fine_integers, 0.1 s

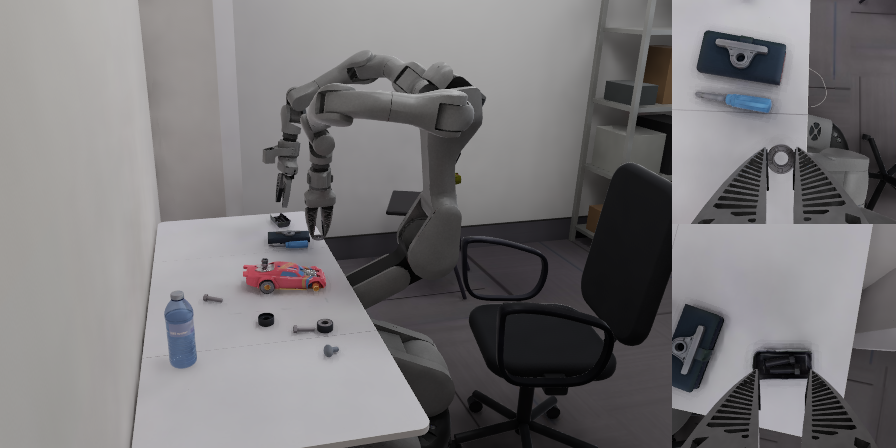R 463 -503 90, 15 5 -99, 32 -95 0, 63. L 346 -171 80, 3 -16 -99, -98 -18 0, 34. Camera 485 1786 829, -10 -93 -34, -99 10 0
46250,-50288,9040,-30665,-4987,-2449,6300,34587,-17127,8002,23240,-19421,1870,3385

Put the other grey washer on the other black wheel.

45952,-50379,10140,-30693,-4980,-2376,6287,34784,-16939,9166,23282,-19434,1884,2723
